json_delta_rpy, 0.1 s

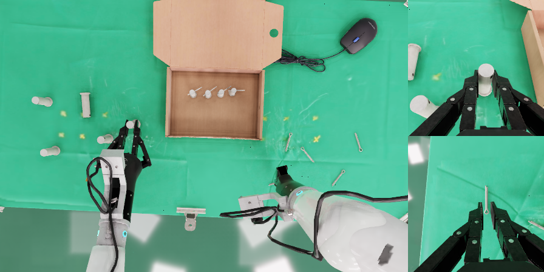R 298 -179 46, -6 -3 -100, 96 27 -7, 12. L 446 192 49, 82 0 -57, 0 -100 0, 19. Camera 455 -1 871, -4 1 -100, 1 -100 -1

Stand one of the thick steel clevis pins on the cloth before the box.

{"right": {"grip": 0.10}, "left": {"position": {"x": 1.0, "y": 0.1, "z": 8.8}, "rotation": {"roll": -0.1, "pitch": -1.9, "yaw": -1.2}, "grip": 0.00}}
